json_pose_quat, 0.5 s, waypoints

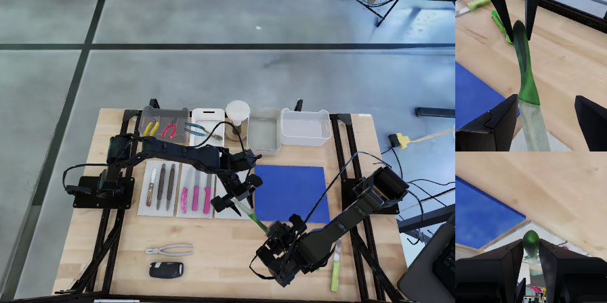R -152 -114 98, 40 38 -83, -69 73 0, 18. L -80 -31 123, -64 -45 -63, -56 83 -2, 45. Camera -290 25 1024, 43 1 -90, 2 -100 0
{"right": {"position": [-0.152, -0.114, 0.098], "rotation": [0.270, -0.353, 0.889, 0.107], "gripper": 0.018}, "left": {"position": [-0.080, -0.031, 0.123], "rotation": [0.411, 0.263, -0.862, 0.135], "gripper": 0.045}}

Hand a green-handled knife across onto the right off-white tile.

{"right": {"position": [-0.152, -0.099, 0.102], "rotation": [0.268, -0.327, 0.901, 0.100], "gripper": 0.000}, "left": {"position": [-0.088, -0.043, 0.124], "rotation": [0.416, 0.283, -0.852, 0.144]}}
